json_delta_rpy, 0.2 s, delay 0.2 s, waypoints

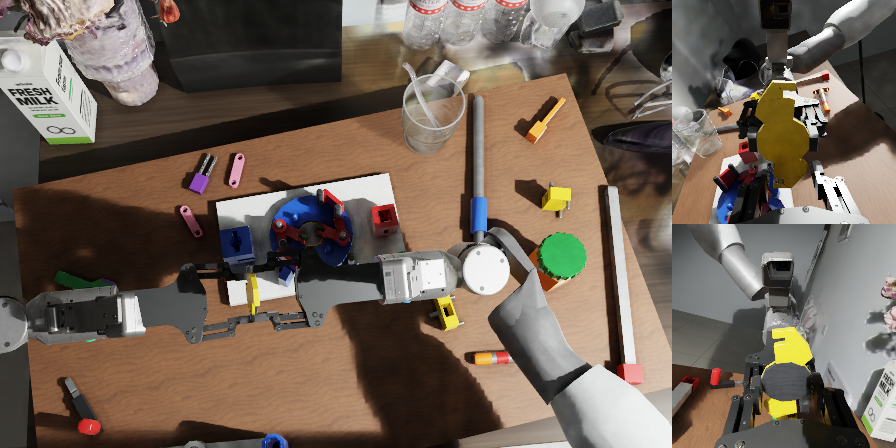R 370 59 248, 8 98 16, 94 -13 31, 46. L 375 81 220, -8 -98 -17, -96 12 -24, 42. Camera 169 19 1042, 31 -7 -95, -23 -97 0

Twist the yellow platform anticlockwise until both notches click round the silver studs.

{"right": {"position": {"x": -7.1, "y": -1.4, "z": -2.1}, "rotation": {"roll": -2.4, "pitch": -5.4, "yaw": 3.7}, "grip": 0.46}, "left": {"position": {"x": 2.4, "y": 39.0, "z": 3.9}, "rotation": {"roll": 0.8, "pitch": 1.3, "yaw": 3.8}, "grip": 0.33}}
